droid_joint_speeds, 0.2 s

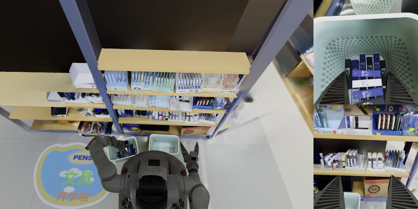R joints -128 3 9 -164 4 -17 5, 338 -270 539, 93 -2 -37, -1 -100 4, 117. L joints -19 37 151 -60 -62 -11 -19, 411 271 99, 8 -31 -95, -97 -23 0, 99. Camera -109 -12 1783, 54 0 -84, 2 -100 1

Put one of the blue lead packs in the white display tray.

[0.00, 0.00, 0.00, 0.00, 0.00, 0.00, 0.00, 0.03, 0.00, 0.00, 0.00, 0.00, 0.00, 0.00, 0.00, 0.16]
